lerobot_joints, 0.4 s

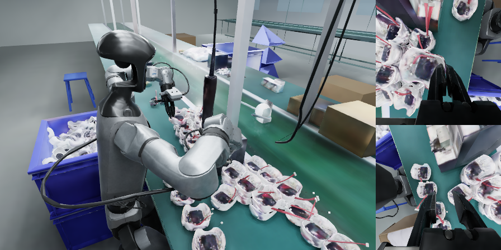R joints -65 -88 40 -31 73 63 43, 212 -121 149, 3 51 -86, 92 -34 -17, 31. L joints -100 111 -85 -25 -40 27 -76, 202 208 161, 2 -39 -92, -99 -12 3, 4. Camera -50 -572 583, 34 80 -50, 92 -39 0
{"right_j1.pos": -64.7, "right_j2.pos": -87.6, "right_j3.pos": 39.8, "right_j4.pos": -31.0, "right_j5.pos": 72.7, "right_j6.pos": 62.6, "right_j7.pos": 42.6, "right_grip.pos": 39, "left_j1.pos": -100.0, "left_j2.pos": 111.1, "left_j3.pos": -85.5, "left_j4.pos": -24.7, "left_j5.pos": -39.6, "left_j6.pos": 27.5, "left_j7.pos": -75.5, "left_grip.pos": 6}

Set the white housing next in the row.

{"right_j1.pos": -72.8, "right_j2.pos": -80.5, "right_j3.pos": 38.5, "right_j4.pos": -29.4, "right_j5.pos": 81.3, "right_j6.pos": 73.8, "right_j7.pos": 34.1, "right_grip.pos": 41, "left_j1.pos": -99.0, "left_j2.pos": 115.7, "left_j3.pos": -88.0, "left_j4.pos": -30.0, "left_j5.pos": -43.2, "left_j6.pos": 17.6, "left_j7.pos": -72.5, "left_grip.pos": 0}
